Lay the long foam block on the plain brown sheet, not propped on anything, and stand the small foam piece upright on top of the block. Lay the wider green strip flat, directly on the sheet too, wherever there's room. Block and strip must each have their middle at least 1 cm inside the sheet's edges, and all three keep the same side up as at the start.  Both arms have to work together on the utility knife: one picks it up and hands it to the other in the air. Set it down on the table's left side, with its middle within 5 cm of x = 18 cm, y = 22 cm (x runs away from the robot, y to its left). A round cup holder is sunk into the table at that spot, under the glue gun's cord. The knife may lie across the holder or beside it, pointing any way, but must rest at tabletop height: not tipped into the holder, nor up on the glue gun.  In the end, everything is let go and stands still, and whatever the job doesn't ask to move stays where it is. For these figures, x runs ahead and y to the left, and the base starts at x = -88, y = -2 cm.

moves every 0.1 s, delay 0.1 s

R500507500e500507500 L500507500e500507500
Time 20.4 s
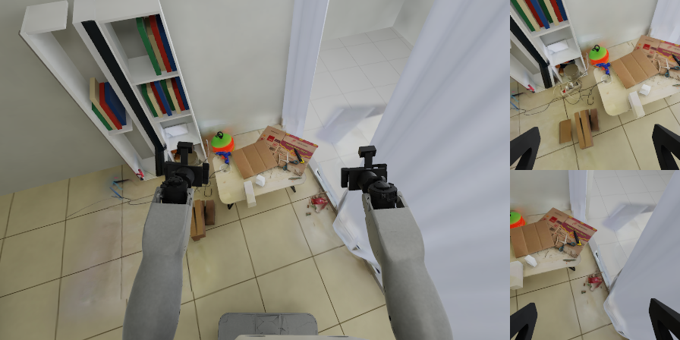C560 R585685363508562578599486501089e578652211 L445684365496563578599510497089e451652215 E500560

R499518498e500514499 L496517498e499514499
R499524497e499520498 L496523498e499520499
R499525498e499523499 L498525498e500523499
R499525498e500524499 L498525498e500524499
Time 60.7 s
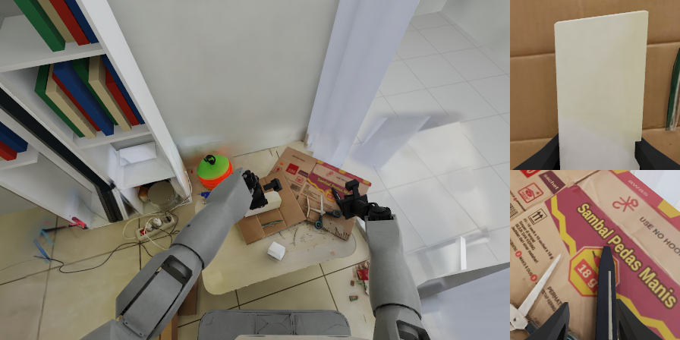C560 R587737357473571565593501537037e565651230 L504737353525597507529500404042e453643256 E500560

R502501502 L501504500500500500527
L501504499500500500515
R499500502 L501503499
R500500502e507503497 L501502500
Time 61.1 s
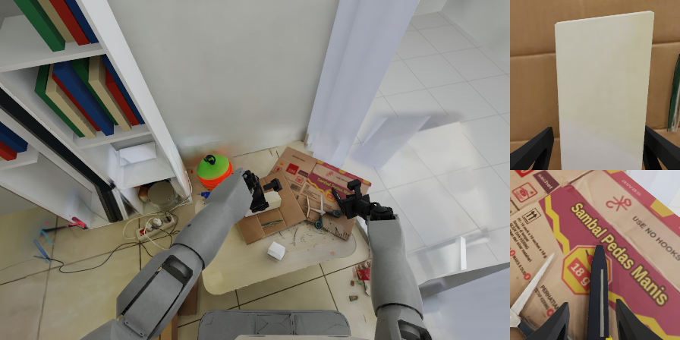C560 R587737357473571565593501537037e566651230 L504737353525597508530500405068e453643256 E500560

Re507503496 L501503500
R502502500 L500503499
R503502500 L501502500
R502502500 L501503499
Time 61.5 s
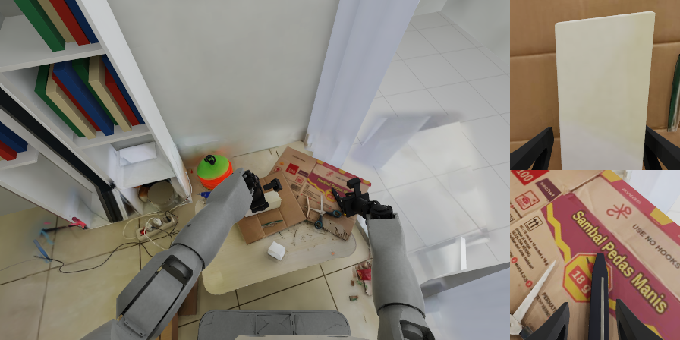C560 R586735359473570566593501538037e567651231 L504737353525597508530500405068e453643256 E500560

R502503499 L501503499
R501502500 L501503499
R501502500 L500503499
R501502500 L500503499
R501502500 L500503500
R501502500 L500503500
R501502500 L500502500
L500502500
L500503499
L500503499
L500503500
R500511503500501500500 L500492500
R500521505500502500500 L501481499
R500527504499502500500 L502462495501504500500
R498524507500502501500 L499452491501506501500
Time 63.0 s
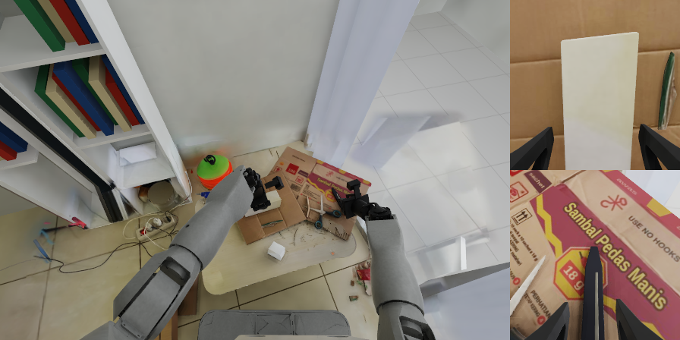C560 R588740359475571566594500535037e567650233 L506731353526596507529499404068e450643255 E500560

R499516507 L502463470501517501500
R500512505 L507478451501527500500
R500508503e508501504 L510496435499533501491
R500507501e508502501 L509505433499533501491
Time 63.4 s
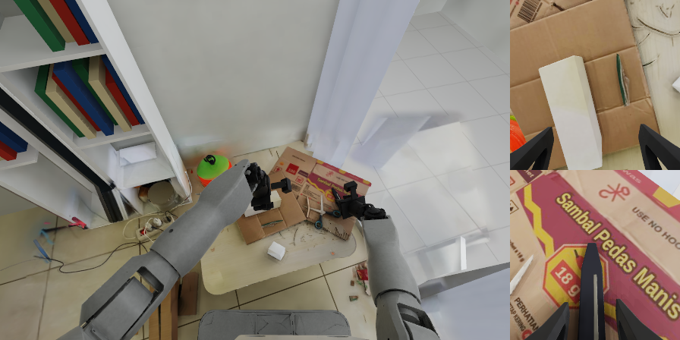C560 R588746361476570567594500534037e568649238 L511714341528596502501502400066e436642252 E500560

R501505499500500499473 L508505438500532501495
R500505498499500500473 L508503441501532501500
R498504499499500500486 L509510453501525500500
R498503500500500500491 L509519463500519500500
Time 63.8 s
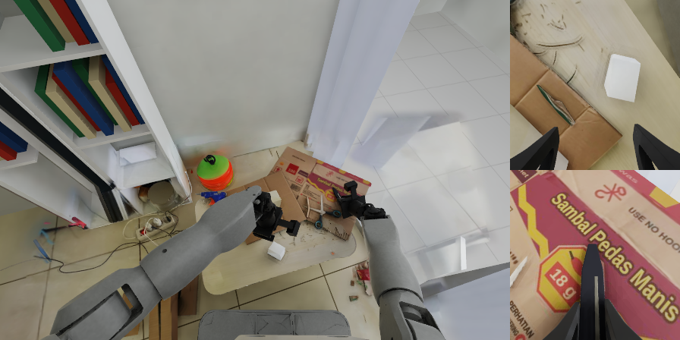C560 R588746361477570567594500533020e570649238 L515716314524596489456500410059e427641246 E500560

R498503499500499500491 L505523480500510501500
R498503499500499500491 L504522492
R498493499 L503514498
R498482499 L502507498
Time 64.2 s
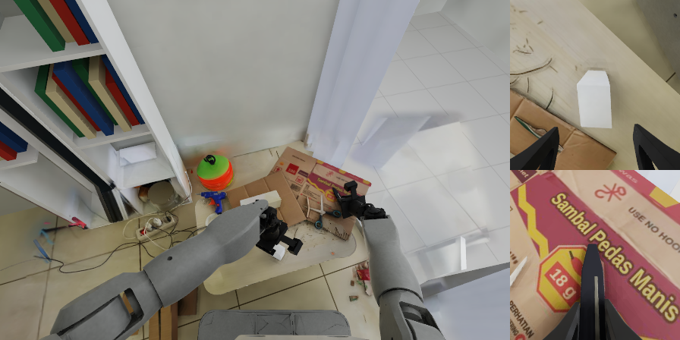C560 R588746361477570567594500533020e570650237 L517723307522597486445500416059e426642245 E500560

R498468501e501507477 L501503499
R496463500e502507475 L501503499
R495472497 L500503499
R499481497 L500503499
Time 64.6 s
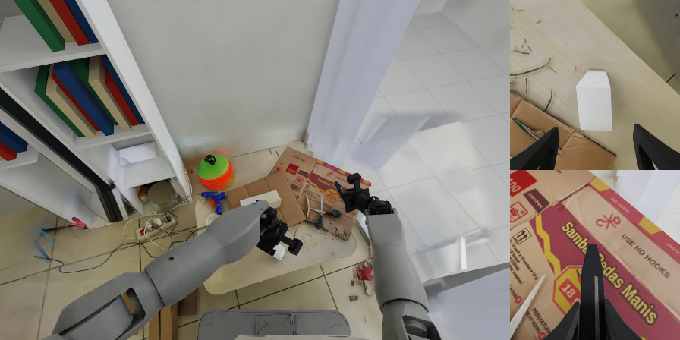C560 R588732363476570568594499534020e570651232 L517723307521597486445500416059e427642245 E500560

R500492498 L501503499
R498499499 L500503499
R498503499 L501503499
R498503499 L500503499
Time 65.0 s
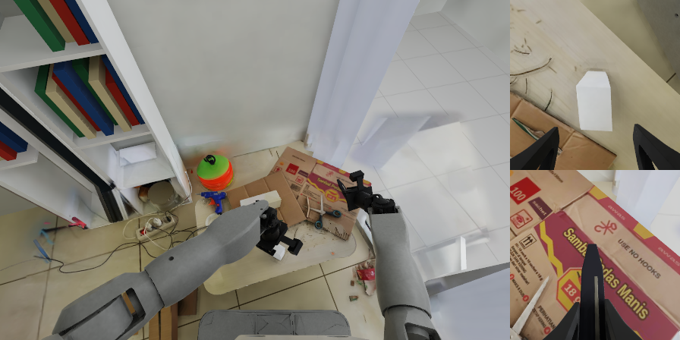C560 R588729362477570567594499534020e570651229 L517723307521597486445500416059e427642245 E500560

R498503499 L500503499
R499503499 L500503499
R499502500 L500503499
R499502500 L501503499
R499502500 L501503499
R499502500 L500503499
R499502500 L500503499
L500503499
L500502500
L500502500
L500502500
L500502500
L500502500
R501502501 L500502500
L501511500500499500500
R500502500 L503519499500498500500
R500503499 L505528497500497500500
R500502500 L507534495499496500500
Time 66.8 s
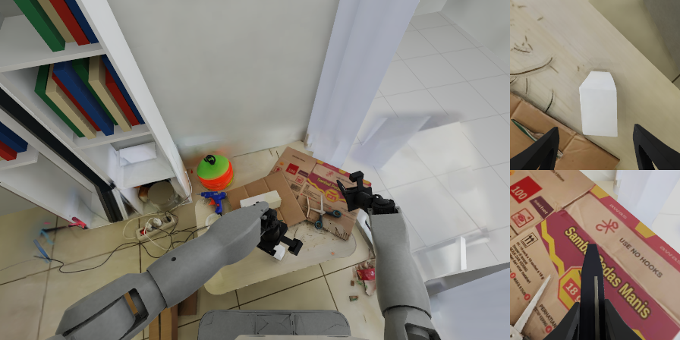C560 R588729362476570567594499534020e570651229 L517727308522597488447501415059e429643245 E500560

R500502501 L506529494499497500500
R500502501 L506521495
R500502500 L504514498
R500503500 L502510500500499500500
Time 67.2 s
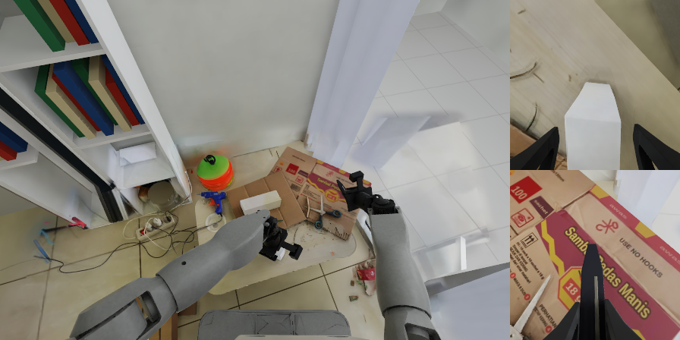C560 R588729362476570567594499534020e570651229 L519737306522597487450500414059e433645243 E500560

R500502500 L503506500500499499468
R500502500 L501503500500499500468
R500503500 L500502500500500500482
R500502500 L501502500
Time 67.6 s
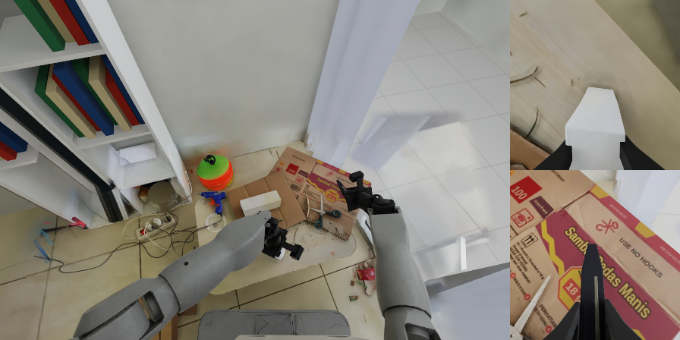C560 R588729362476570567594499534020e570651229 L519738306523597488450501413025e434645243 E500560

R500502500 L500502500
R499502500 L500502500
R500502500 L500502500
L500502500
R500502500 L500502500
R499502500 L501502500
R500502500 L500493500
R500502501 L500483500
R500502501 L500466503500499500500
R500503500 L497455507500497500500
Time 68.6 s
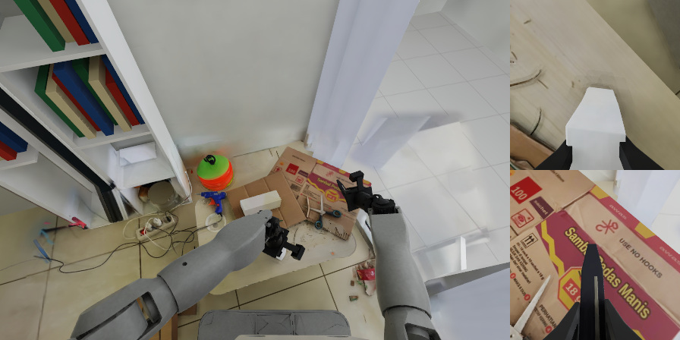C560 R588729362476570567594499534020e570651229 L520734305523597487450500414025e433644243 E500560

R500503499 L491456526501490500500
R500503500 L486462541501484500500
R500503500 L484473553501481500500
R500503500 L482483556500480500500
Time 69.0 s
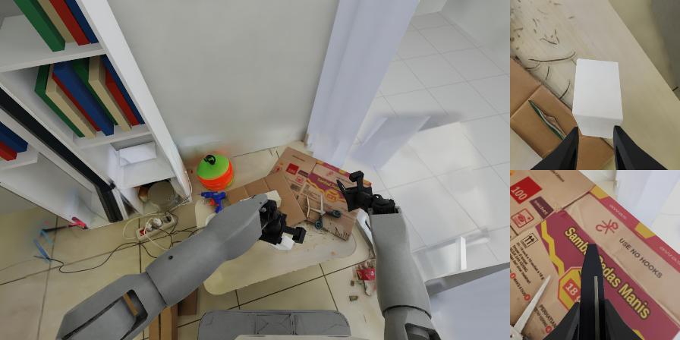C560 R588729362476570567594499534020e570651229 L517715318526596492468501405027e429642246 E500560

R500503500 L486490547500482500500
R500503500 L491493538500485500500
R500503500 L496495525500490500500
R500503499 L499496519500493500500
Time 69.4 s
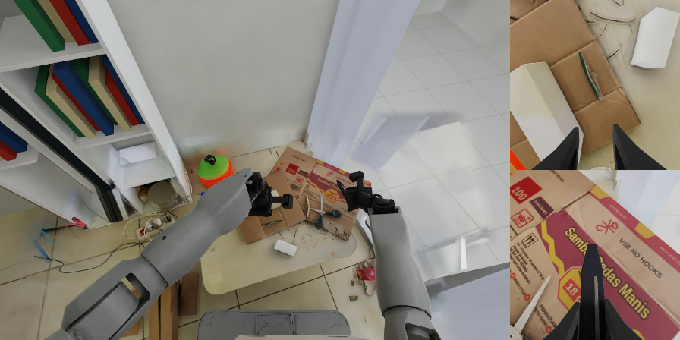C560 R588729362476570567594499534020e570651229 L509712334526597497489500401027e431641250 E500560

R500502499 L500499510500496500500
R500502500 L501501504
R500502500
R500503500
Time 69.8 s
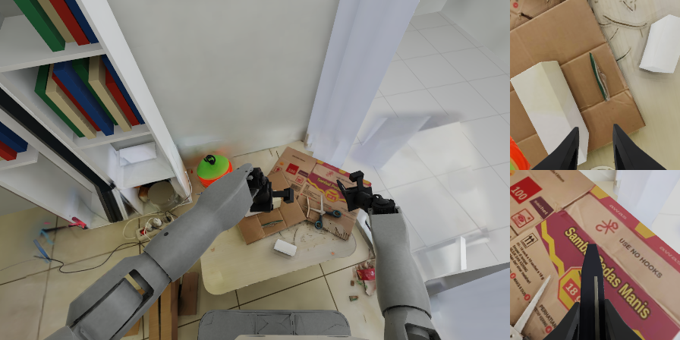C560 R588729362476570567594499534020e570651229 L510711337526597498493500400027e432641252 E500560

R500503500
R500502500
hold
R500502500
R500502500
R500503500
R500503500
R500502500
R500502500
R500502500 L505504493500502503532
R500502500 L510506486500504506532
R500502500 L520509475501508511519
R500502500 L527512465501510514500
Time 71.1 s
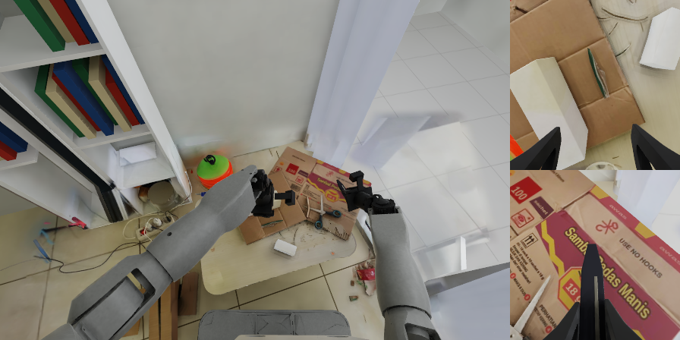C560 R588729362476570567594499534020e570651229 L511713334519598499490500400057e433641253 E500560

R500503500 L535512459503512516500
R500503499 L537511459504512517500
R500502500 L534512463505512517500
R500502500 L533513467505511516500e534509499
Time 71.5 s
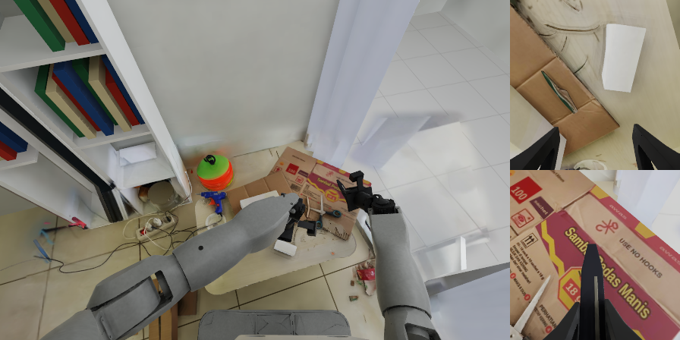C560 R588729362476570567594499534020e570651229 L523719317494600501474500403058e440642254 E500560

R500502500 L525517478504508511500e533511491
R500502500 L519524484502505506500
R500502500 L508526485500502503500
R500502500 L498524493
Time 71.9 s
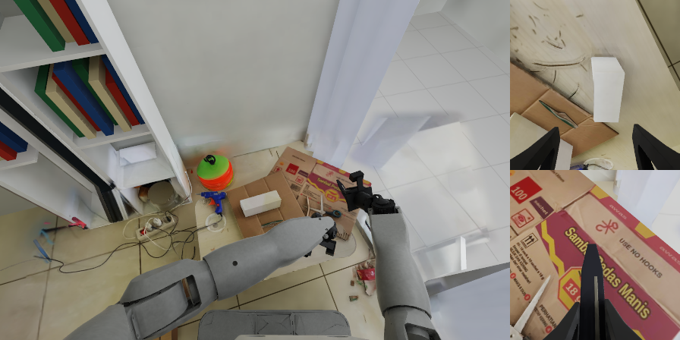C560 R588729362476570567594499534020e570651229 L533724309481598509464501407058e452644254 E500560

R500502500 L498514497e507508487
R500503500 L499506498e505506490
R500503500 L502503497
R500502500 L503504493
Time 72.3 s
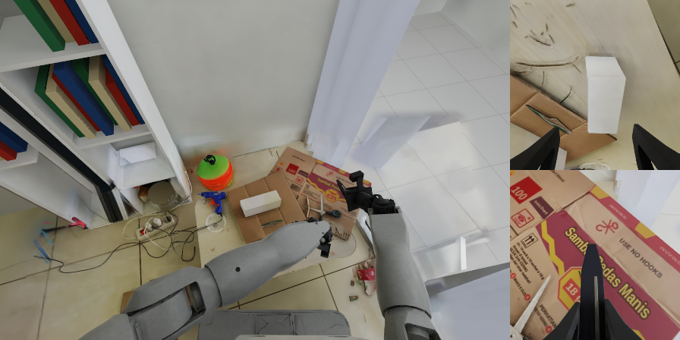C560 R588729362476570567594499534020e570651229 L530729310479597509466501406058e454645250 E500560

L502502496
R500502500 L500502497
R500502500 L500502497
R500502500 L500503497
R500502500 L500503498
R500502500 L499503498
R500503500 L500503497
R500502500 L500503497
L499503497
R500502500 L500503498
R500502500 L500503498
R500502500 L498512499501501500500
R500503500 L497521498502501499500
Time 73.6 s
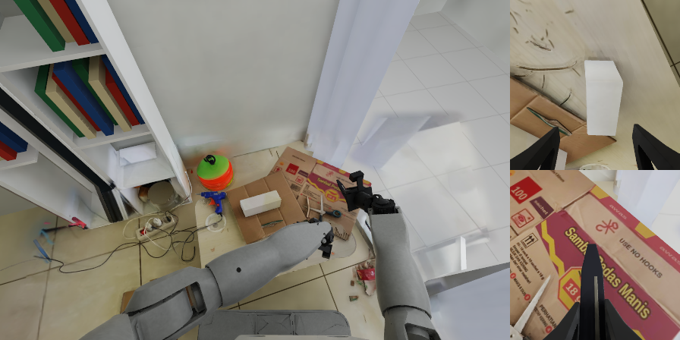C560 R588729362476570567594499534020e570651229 L532729309479597510465502406058e454646250 E500560

R500502500 L496530497503501499500
R500502500 L493537493503500499500e511511473
R500502500 L494532493503500499500e511511474
R500502501 L498526490502501499500
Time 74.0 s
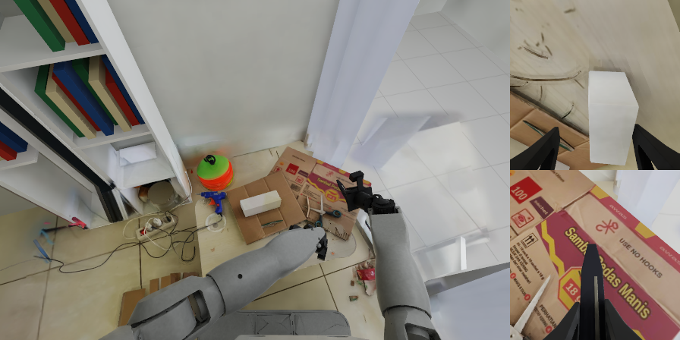C560 R588729362476570567594499534020e570651229 L530738311482597517464509407058e456647245 E500560

R500502500 L501519489
R500502500 L501511497
R500503500 L501505500501500500467e505504492
R500502500 L500503501501500500467e504504493
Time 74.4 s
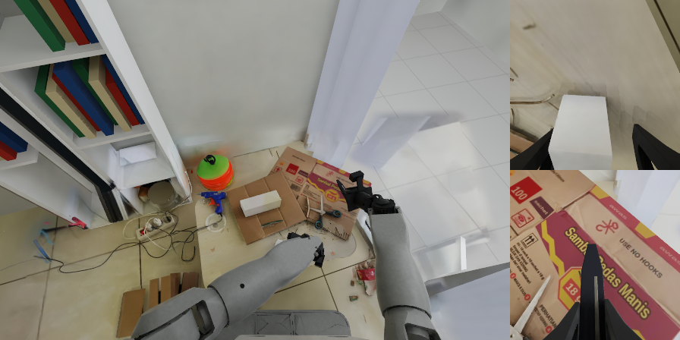C560 R588729362476570567594499534020e570651229 L529745308482597517463509408051e458649240 E500560

R501502500 L501503498500500500480
R501502500 L502504494
R500503500 L501504496
R500503500 L501503497
